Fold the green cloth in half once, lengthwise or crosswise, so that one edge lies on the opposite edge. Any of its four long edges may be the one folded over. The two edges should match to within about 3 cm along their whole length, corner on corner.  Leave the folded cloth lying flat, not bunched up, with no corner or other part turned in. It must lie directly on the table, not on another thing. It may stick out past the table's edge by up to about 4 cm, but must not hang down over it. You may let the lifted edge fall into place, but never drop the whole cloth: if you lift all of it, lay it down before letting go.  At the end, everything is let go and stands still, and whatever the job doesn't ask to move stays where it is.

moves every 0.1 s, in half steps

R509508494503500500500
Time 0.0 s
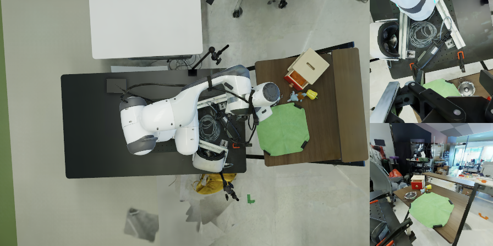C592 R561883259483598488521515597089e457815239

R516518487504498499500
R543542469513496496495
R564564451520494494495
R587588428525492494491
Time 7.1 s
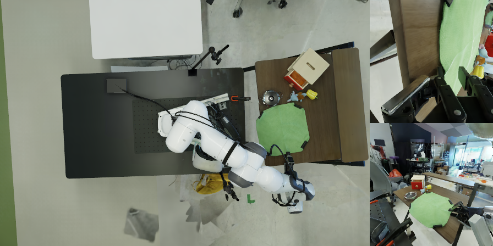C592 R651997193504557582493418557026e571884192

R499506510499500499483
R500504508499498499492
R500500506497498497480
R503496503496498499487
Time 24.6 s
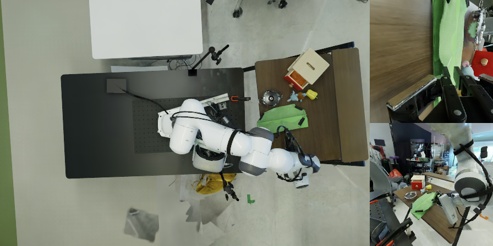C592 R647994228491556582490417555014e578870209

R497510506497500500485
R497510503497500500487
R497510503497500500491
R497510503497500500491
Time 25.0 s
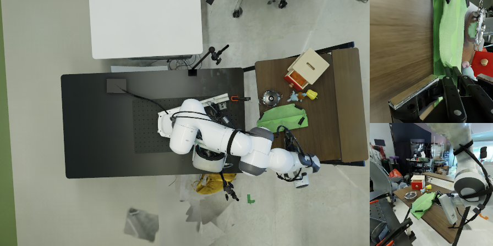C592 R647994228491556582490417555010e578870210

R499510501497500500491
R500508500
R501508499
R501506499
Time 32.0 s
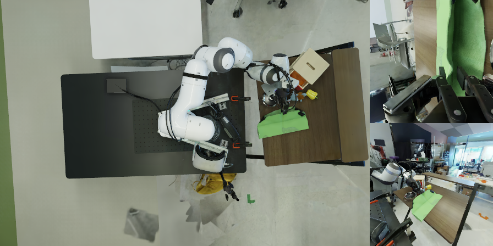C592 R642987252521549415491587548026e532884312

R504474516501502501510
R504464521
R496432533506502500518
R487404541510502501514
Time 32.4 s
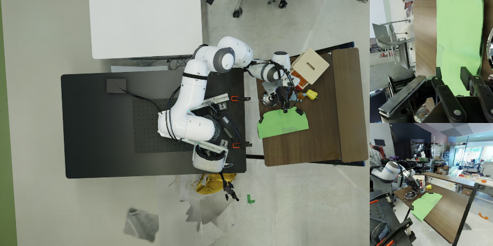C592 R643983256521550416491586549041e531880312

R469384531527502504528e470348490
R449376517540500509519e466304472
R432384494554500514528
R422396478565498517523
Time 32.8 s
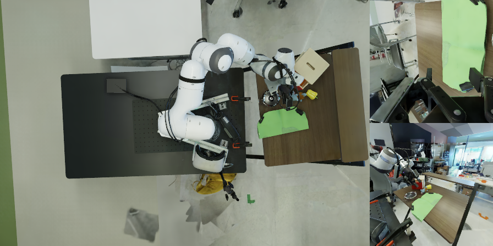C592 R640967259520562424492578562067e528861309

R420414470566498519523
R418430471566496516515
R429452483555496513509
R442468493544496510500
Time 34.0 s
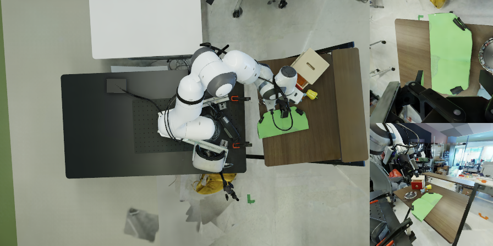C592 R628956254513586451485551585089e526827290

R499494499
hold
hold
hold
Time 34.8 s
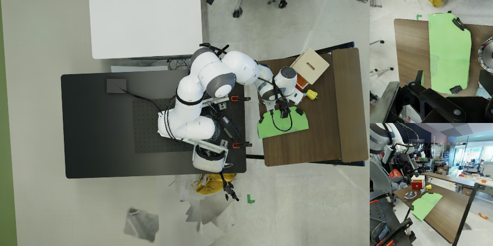C592 R627955254513587452485549586089e526826290

hold
hold
hold
hold
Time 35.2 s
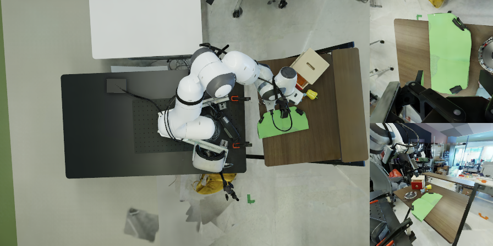C592 R627955254513587452485549586089e526826290

hold
hold
hold
hold
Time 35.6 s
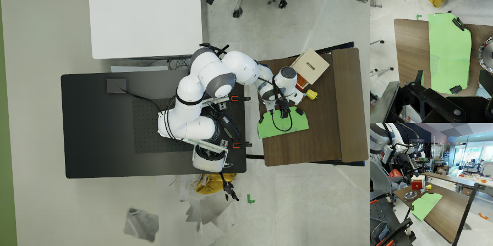C592 R627955254513587452485549586089e526826290

done
